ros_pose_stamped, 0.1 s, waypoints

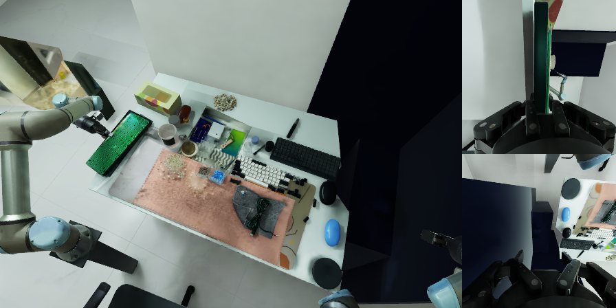R 367 -652 441, 48 -3 -88, 0 100 -4, 88. L 528 716 19, -16 -99 0, 0 0 100, 33. Camera -6 -126 1307, 44 15 -88, 33 -94 0
right_pose: {position: {x: 0.3674, y: -0.6519, z: 0.4412}, orientation: {x: -0.006, y: 0.969, z: -0.019, w: 0.248}}
right_gripper: {position: 0.0876}
left_pose: {position: {x: 0.5284, y: 0.7161, z: 0.0187}, orientation: {x: 0.705, y: -0.057, z: -0.058, w: 0.705}}
left_gripper: {position: 0.0335}

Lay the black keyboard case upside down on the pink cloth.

left_pose: {position: {x: 0.5279, y: 0.7128, z: 0.0323}, orientation: {x: 0.705, y: -0.054, z: -0.058, w: 0.705}}
left_gripper: {position: 0.0003}
